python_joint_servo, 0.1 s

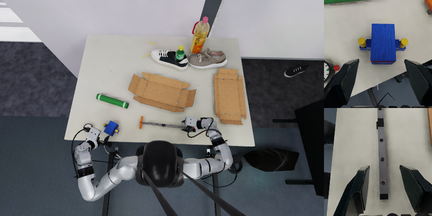R joints -19 -67 20 -8 30 14 67, 237 -124 51, 4 75 -65, 100 -6 0, 41. L joints 51 55 57 -21 -41 35 -55, 154 328 83, 65 -26 -71, -38 -92 -1, 65. Camera 14 4 1000, 33 0 -95, 6 -100 2
right.servo_j([-0.338, -1.165, 0.355, -0.138, 0.523, 0.240, 1.164])
right.gripper.move(0.041)
left.servo_j([0.890, 0.964, 0.987, -0.367, -0.707, 0.605, -0.964])
left.gripper.move(0.065)

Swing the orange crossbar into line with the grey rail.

right.gripper.move(0.040)
left.servo_j([0.912, 0.968, 1.040, -0.362, -0.731, 0.619, -1.004])
left.gripper.move(0.066)
